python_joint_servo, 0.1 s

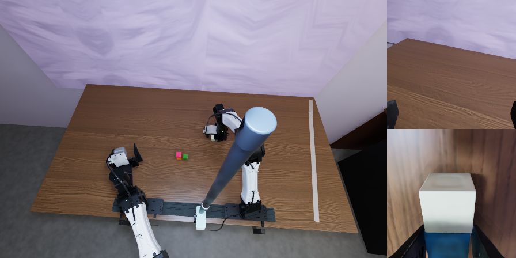R joints 16 130 94 -54 0 -73, 402 -129 18, -1 0 -100, 100 0 -1, 35. L joints 30 4 4 -8 14 -1, 223 336 206, 95 29 -11, 29 -95 7, 96. Camera -100 18 1009, 49 1 -87, 5 -100 2
right.servo_j([0.284, 2.271, 1.632, -0.949, 0.003, -1.279])
right.gripper.move(0.035)
left.servo_j([0.516, 0.069, 0.072, -0.131, 0.237, -0.025])
left.gripper.move(0.096)

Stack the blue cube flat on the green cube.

right.servo_j([0.285, 2.271, 1.641, -0.957, 0.003, -1.278])
right.gripper.move(0.000)
